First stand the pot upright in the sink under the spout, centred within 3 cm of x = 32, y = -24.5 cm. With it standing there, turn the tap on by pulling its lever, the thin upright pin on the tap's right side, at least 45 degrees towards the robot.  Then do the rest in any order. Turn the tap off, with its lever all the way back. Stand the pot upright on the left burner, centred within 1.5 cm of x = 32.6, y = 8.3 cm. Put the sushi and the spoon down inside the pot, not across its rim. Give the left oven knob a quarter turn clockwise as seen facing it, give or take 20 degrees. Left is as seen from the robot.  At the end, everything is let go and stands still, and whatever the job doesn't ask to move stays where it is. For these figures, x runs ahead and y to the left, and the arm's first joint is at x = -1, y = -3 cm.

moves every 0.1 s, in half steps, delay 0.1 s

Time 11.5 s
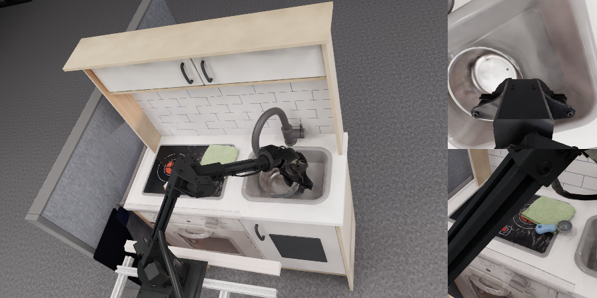C549 R477732389492599508422489561035

R516412508507512497500
R518434520514524499500
R511462521514526504500
R509472520511524505500
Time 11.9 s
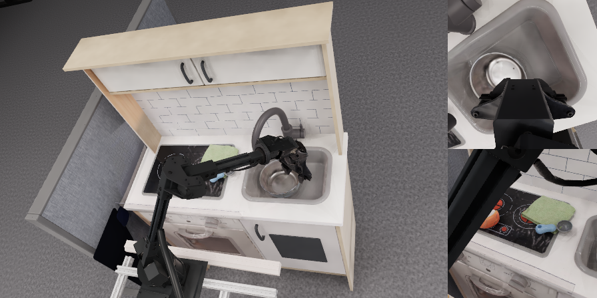C549 R479719392494598516432484571035

R511474521512526503500
R514474520513526501500
R514474520513526501500
R514474520515526502500
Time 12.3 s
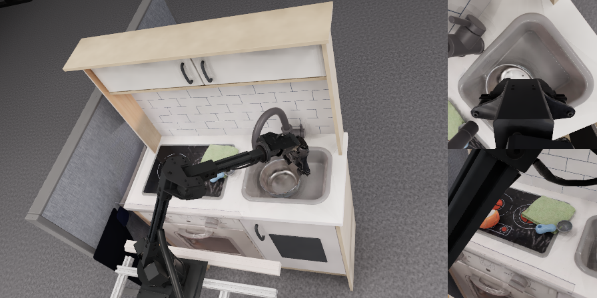C549 R481715397493596527450473583035

R515474521516526500500
R514474520513526501500
R514472520513524501495
R512472523514524499495
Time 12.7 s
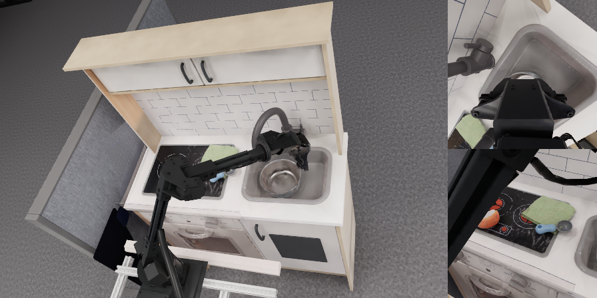C549 R483712401496593536466465587034

R510474522513526501500
R507476523512524503500
R502478527512522503500
R503478530513524501500
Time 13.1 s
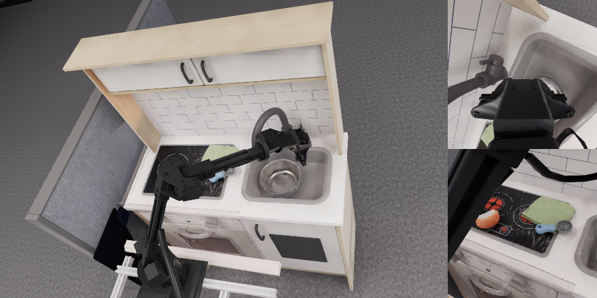C549 R485708404502589545486456589031

R503476525512524503500
R502478524512524503500
R505478526513524501500
R505476526513522501500
